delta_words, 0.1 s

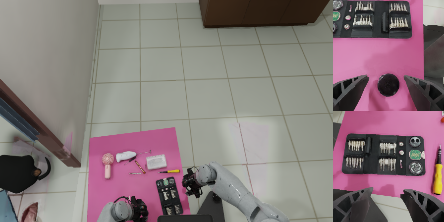R 130 1336 272, -39 91 -9, -26 -2 97, 46. L -86 1380 158, 47 87 12, 24 0 -97, 51. Camera 1424, 2 88 48, 100 -2 0

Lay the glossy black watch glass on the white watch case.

R right 6 up 3 away 2 tipaway 0 open 1 L left 6 down 3 near 3 tipaway 0 open 1
